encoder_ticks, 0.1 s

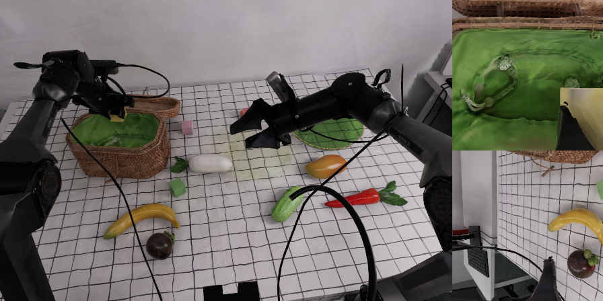R joints 7 88 -68 62 66 -12, 314 -76 260, 16 83 -53, 4 -54 -84, 57. L joints -4 116 -114 -4 67 6, 502 228 193, 40 -10 -91, -22 -98 1, 28. Camera -112 13 715, 65 -8 -76, -13 -99 -1
2122,3048,1271,2759,2796,1912,57,1998,3369,752,2008,2810,2122,28

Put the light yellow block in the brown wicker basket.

2122,3048,1271,2759,2796,1912,58,2009,3399,775,2002,2762,2137,0
